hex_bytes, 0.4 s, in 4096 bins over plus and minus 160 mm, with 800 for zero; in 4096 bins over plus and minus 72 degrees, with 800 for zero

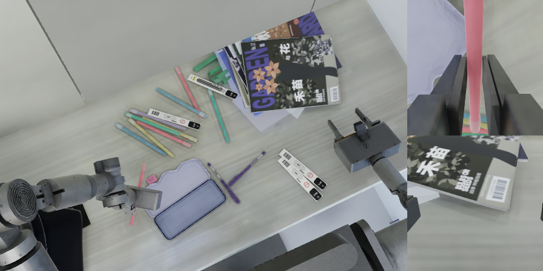R 400 1459 516, -37 38 85, 92 -1 40, 80. L -181 1470 304, 4 97 26, -98 -1 18, 9. Camera 1535, 0 95 30, 100 0 0

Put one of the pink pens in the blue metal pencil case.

8008008008008008000007B53D78188D0803B31F6E
